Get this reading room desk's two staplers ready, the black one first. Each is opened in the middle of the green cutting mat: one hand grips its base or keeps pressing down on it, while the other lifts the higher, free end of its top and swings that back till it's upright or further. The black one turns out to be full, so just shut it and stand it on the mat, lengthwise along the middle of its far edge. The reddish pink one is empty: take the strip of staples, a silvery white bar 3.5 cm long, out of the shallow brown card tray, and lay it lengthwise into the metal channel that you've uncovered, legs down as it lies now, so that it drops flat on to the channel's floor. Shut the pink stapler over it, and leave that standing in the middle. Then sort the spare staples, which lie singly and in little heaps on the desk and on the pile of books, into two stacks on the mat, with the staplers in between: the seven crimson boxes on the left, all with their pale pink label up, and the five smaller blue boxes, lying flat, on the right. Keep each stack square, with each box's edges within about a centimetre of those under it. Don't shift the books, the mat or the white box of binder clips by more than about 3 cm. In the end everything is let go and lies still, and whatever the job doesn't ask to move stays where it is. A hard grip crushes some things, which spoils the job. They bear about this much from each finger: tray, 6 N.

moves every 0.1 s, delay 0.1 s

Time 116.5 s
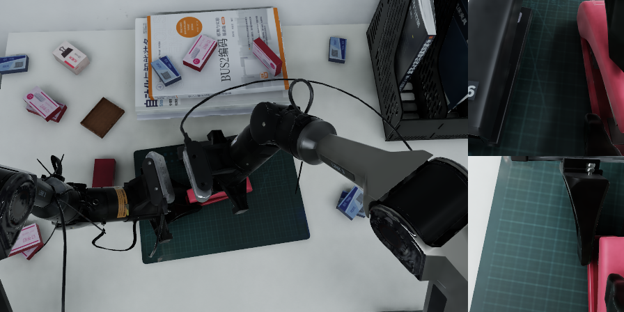C568 R488702314451586486470499595007 L484711314580555524530499405027

R502508498
R502508498
R502508498
R503507498
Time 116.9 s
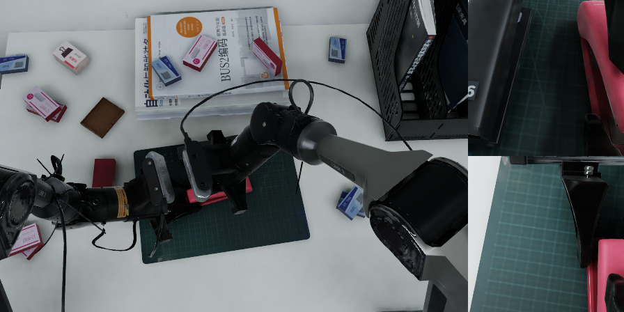C568 R488702314450586486470499595007 L484711314580555524530499405027

R503507498
R503507498
R503507498
R503507498
R503507498
R503507498
R503507498
R503507498
R508498500 L500500500500500500527
R513489501 L500500500500500500527
R522482500498502496500 L500500500500500500516
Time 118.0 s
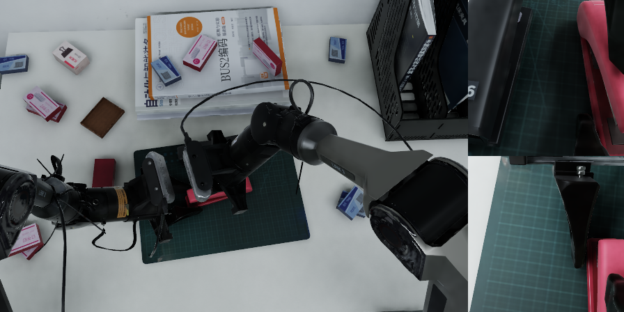C568 R488702314450586486470499596007 L484711314580555524530499405043

R530475501498504495500
R534475501498508494515
R536480500497511493515
R538486498497513491518 L491494497
